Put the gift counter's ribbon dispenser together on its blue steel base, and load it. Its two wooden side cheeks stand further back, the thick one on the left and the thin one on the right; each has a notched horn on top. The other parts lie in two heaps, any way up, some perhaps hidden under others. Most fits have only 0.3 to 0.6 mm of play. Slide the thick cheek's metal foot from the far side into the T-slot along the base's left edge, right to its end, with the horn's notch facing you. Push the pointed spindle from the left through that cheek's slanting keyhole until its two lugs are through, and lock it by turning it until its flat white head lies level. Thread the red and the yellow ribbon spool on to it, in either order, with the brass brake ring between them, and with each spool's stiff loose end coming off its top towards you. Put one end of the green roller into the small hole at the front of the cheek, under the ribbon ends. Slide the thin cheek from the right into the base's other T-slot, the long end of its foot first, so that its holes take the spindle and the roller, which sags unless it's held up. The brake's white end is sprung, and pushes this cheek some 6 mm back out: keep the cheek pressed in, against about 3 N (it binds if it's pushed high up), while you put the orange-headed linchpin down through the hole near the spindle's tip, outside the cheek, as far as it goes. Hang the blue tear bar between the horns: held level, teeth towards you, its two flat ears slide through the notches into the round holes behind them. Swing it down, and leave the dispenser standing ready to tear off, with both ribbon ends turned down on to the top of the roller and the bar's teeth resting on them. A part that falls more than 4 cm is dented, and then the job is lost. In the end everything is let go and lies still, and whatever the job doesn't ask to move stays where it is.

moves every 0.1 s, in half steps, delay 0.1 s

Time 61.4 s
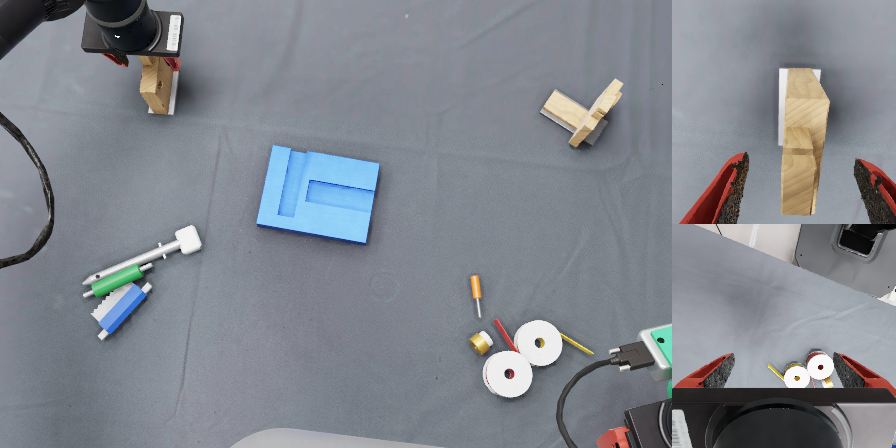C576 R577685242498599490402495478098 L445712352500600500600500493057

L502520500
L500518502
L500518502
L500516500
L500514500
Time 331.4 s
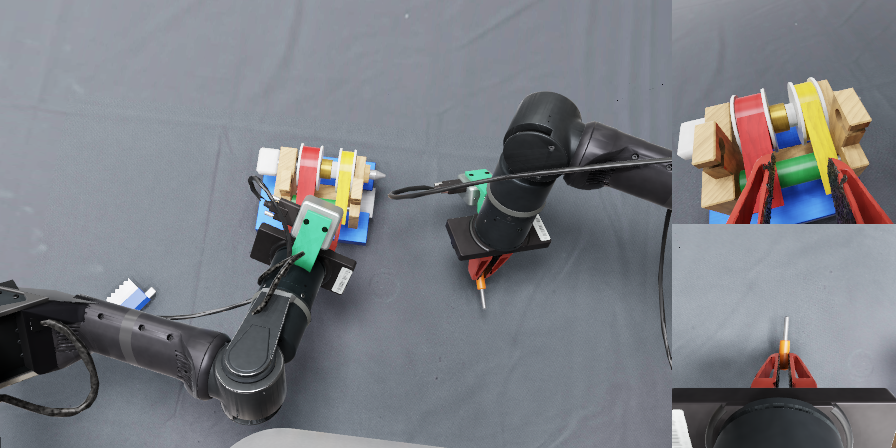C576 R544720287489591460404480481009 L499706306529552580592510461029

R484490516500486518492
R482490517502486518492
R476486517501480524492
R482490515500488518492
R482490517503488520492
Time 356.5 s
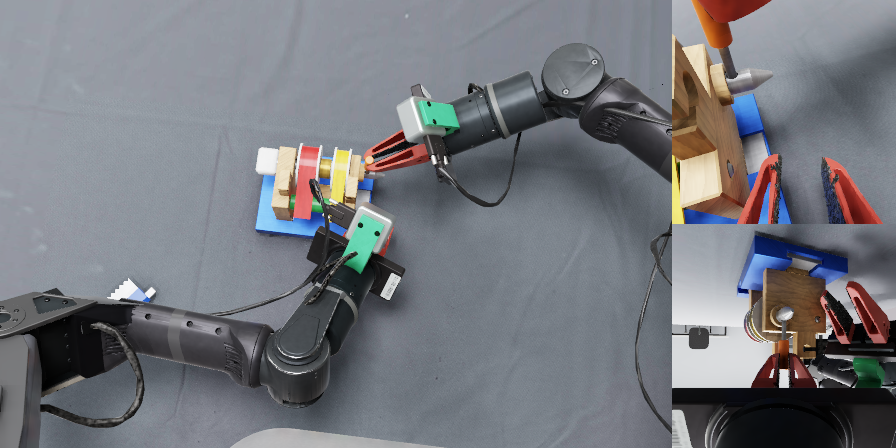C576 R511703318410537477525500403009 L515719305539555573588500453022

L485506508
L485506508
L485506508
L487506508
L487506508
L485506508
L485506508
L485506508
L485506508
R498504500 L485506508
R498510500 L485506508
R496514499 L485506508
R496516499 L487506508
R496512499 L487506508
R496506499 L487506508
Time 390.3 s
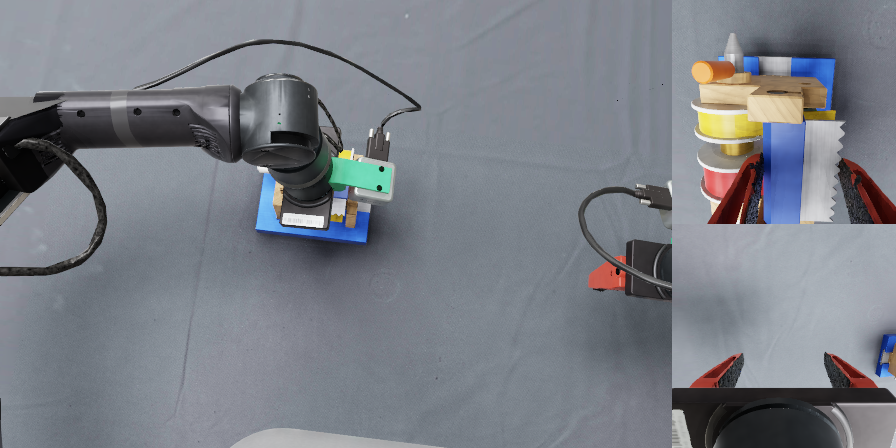C576 R576687278482598503402482512080 L498705308514599500486502401040

L497498496
L498498498
L498498500
L498498502
L499498504
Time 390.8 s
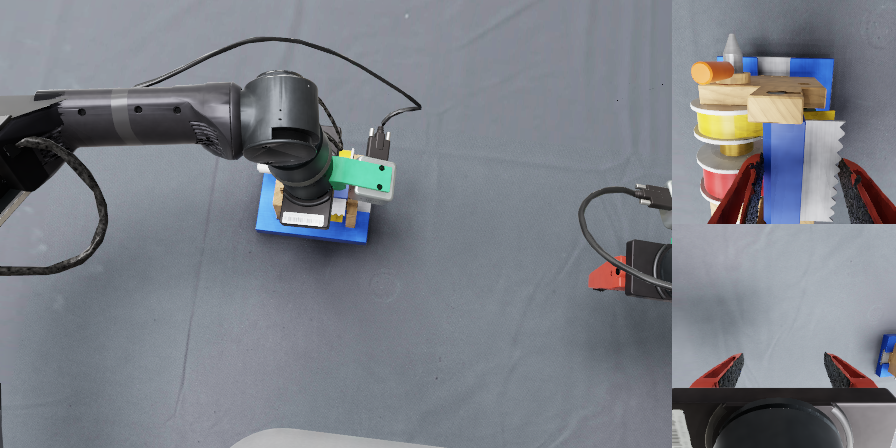C576 R576687278482598503402482512080 L498705309513599499486501401040

L499498504
L499498506
L499498506
L497498506
L497498506
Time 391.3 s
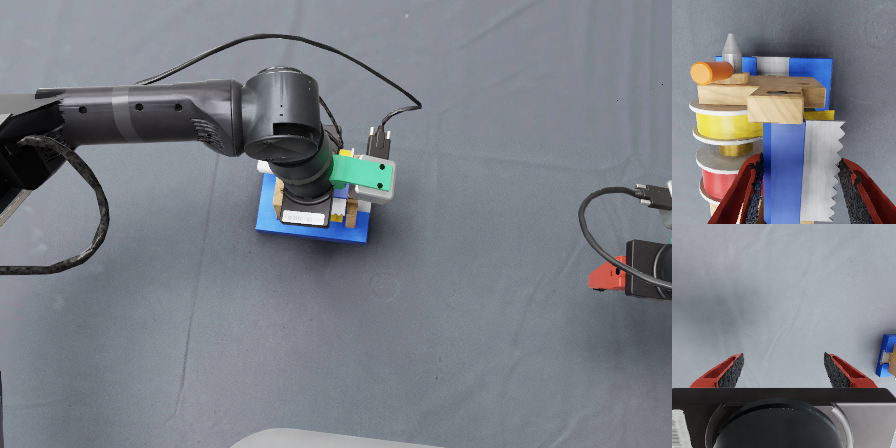C576 R576687278482598503402482512080 L498705309513599498486500401040

L499498506
L499498506
L497498506
L499498506
L499498506
L497498506
L497498506
L499498506
L499498506
L497498506
L494502503514498498490
L492506497526500497490
L495508495531502494490
L497506494529500494490
L496504497530500496490
L496504497530502496490
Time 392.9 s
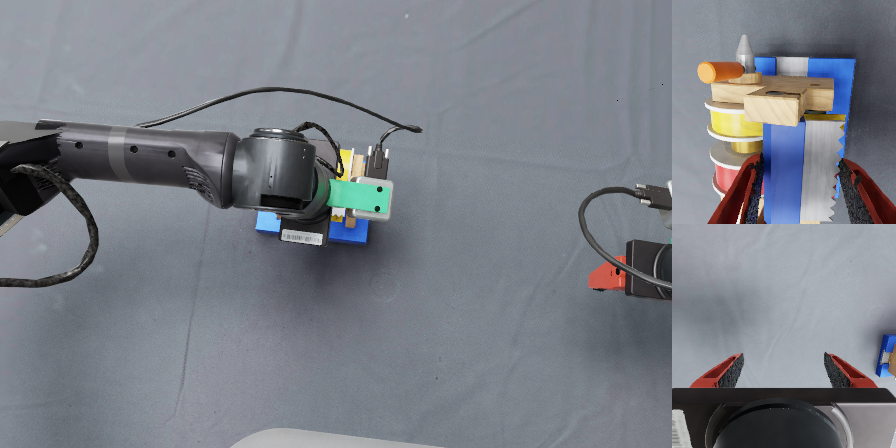C576 R576687278482598503402482512080 L498706309516597521486523404040

L496506497530502496490
L495504495530500496490
L495506493526500497490
L495506491520500497490
L500506482508496499490
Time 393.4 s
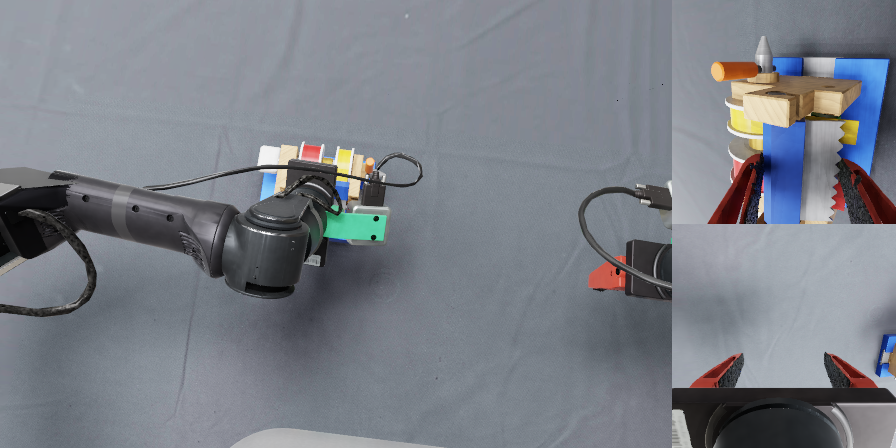C576 R576687278482598503402482512080 L498707309519587545487548413040

L504508473496494501490
L503508477492496501490
L502506482494500501490
L502506482
L502506482494502501490
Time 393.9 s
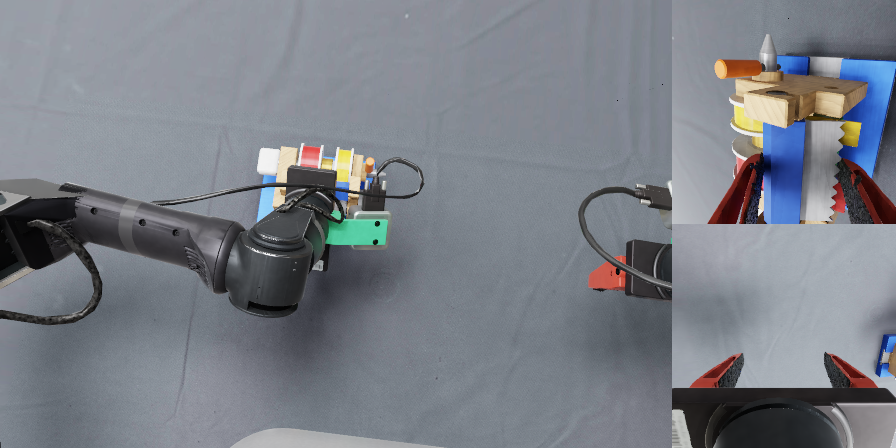C576 R576687278482598503402482512080 L498707309518585549490551414040

L502506482494502501490
L500506482494502501490
L497502490
L492500499498504500490
L493498505
L491496507502504500490
L493496505
L495496505
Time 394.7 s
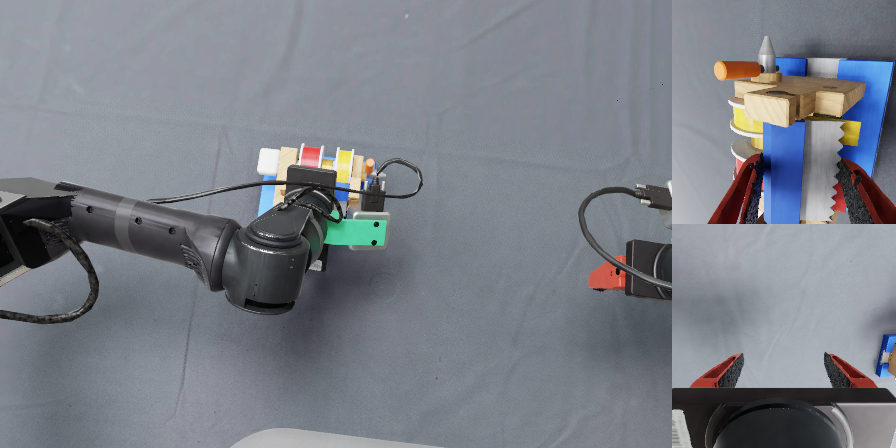C576 R576687278482598503402482512080 L498707309520586548489550414040

L497496504502502502514
L497496504502502502511
L494496503500500500509
L492498503
L494498503
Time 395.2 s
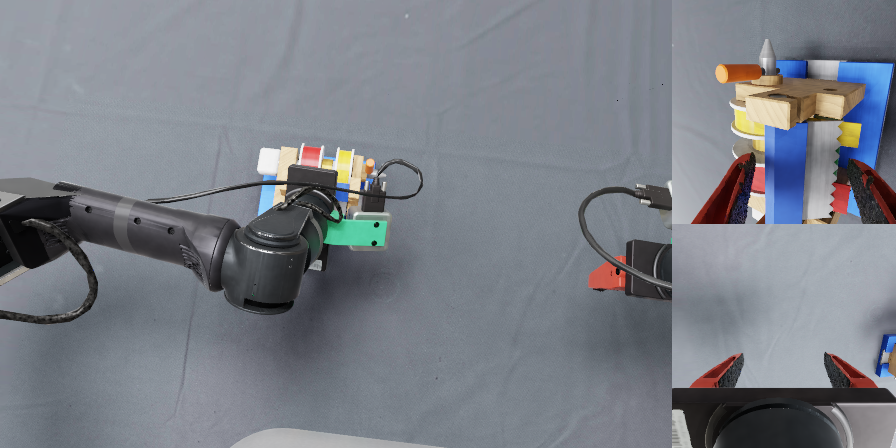C576 R576687278482598503402482512080 L498707309520586548488550414050

L494498503
L496486499
L496476497
L498476498
L498486512
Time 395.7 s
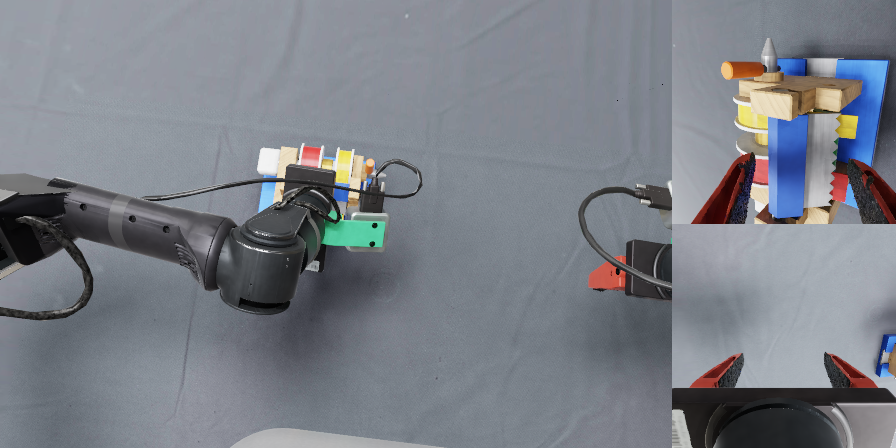C576 R576687278482598503402482512080 L498704308521586547487550414050

L499496524
L500498526
L500506518
L505514509
L506518503
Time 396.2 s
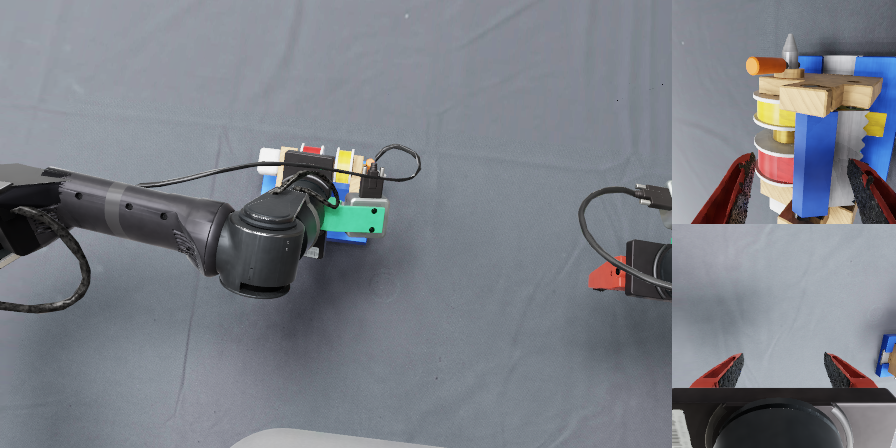C576 R576687278482598503402482512080 L497703312520586548488550414050

L504520499
L504514497
L504508497
L501494494
L498482488
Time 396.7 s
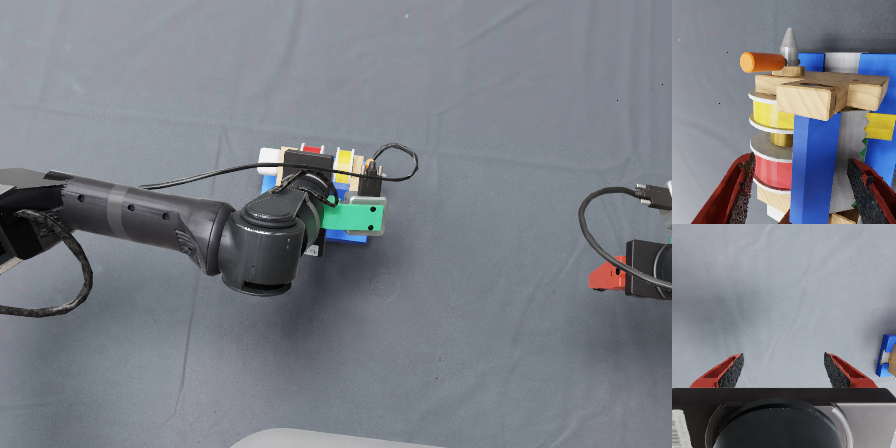C576 R576687278482598503402482512080 L497705313520586548488551414050

L496474486
L494470489
L495470491502500500525
L493468491502500500525
L493468491500500500514
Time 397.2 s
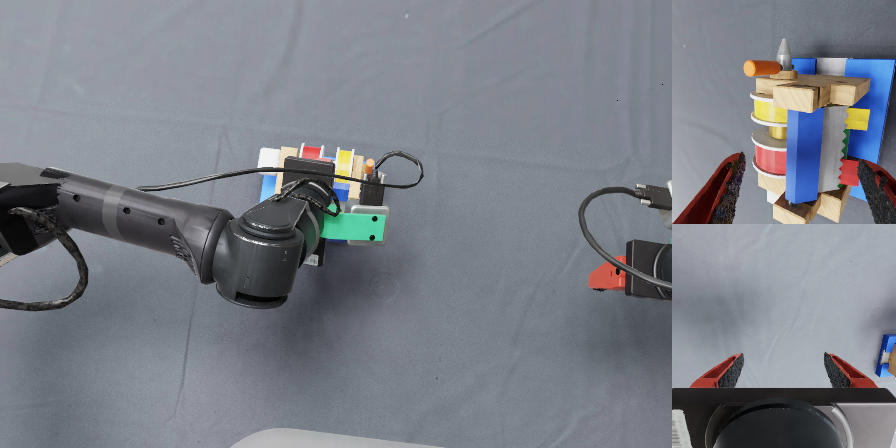C576 R576687278482598503402482512080 L497701309521586547487550414067

L493468491
L491466491502500498500
L493470493
L491472493
L493470493
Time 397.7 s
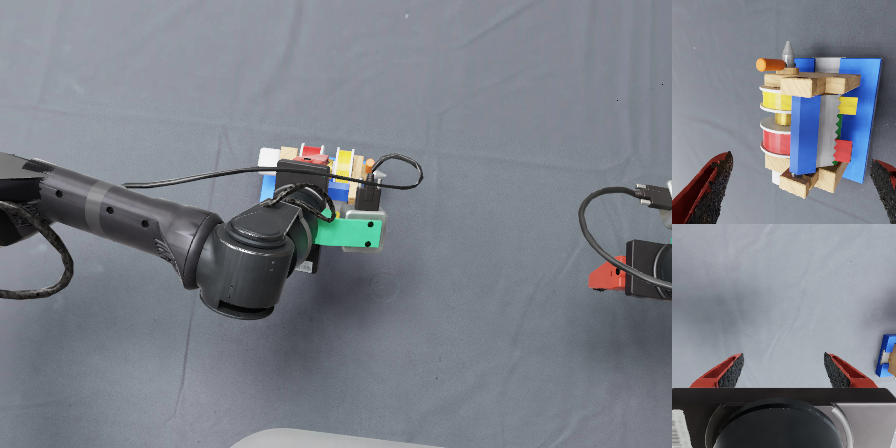C576 R576687278482598503402482512080 L496694306522586547488550414075

L493468491500500498500
L493466493
L491466493
L493466493502500498500
L495476495
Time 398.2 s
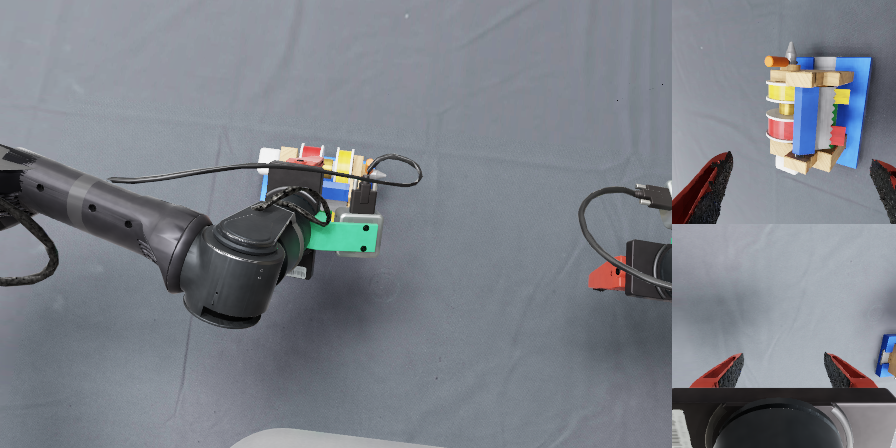C576 R576687278482598503402482512080 L495687303523586546488549414075

L494488501
L496496501
hold
hold
hold
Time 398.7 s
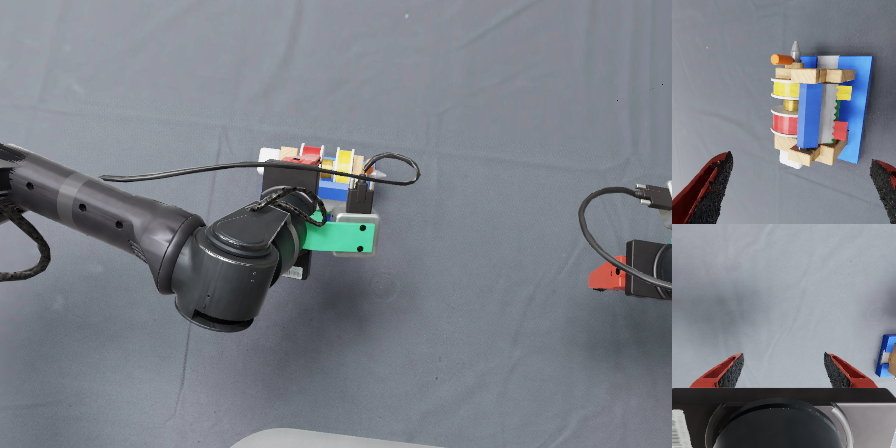C576 R576687278482598503402482512080 L495686303523585547488550414075

hold
hold
hold
hold
hold
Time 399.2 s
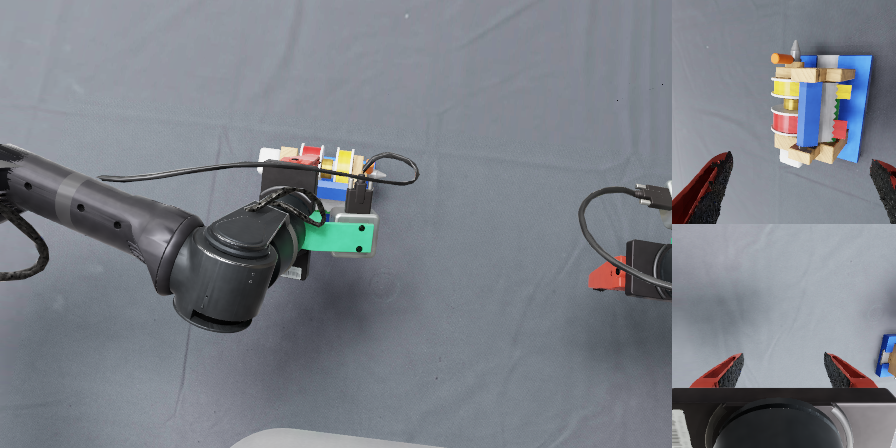C576 R576687278482598503402482512080 L494685303523585547488550414075

hold
hold
hold
hold
hold
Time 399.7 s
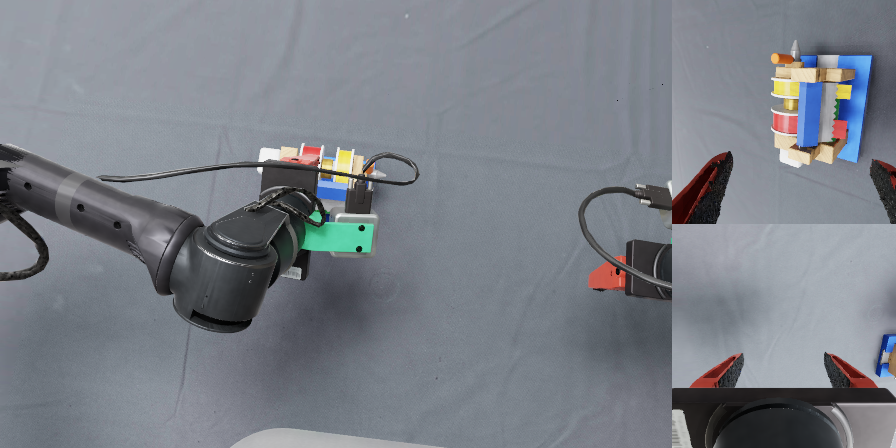C576 R576687278482598503402482512080 L494685303523585547488550414075

done
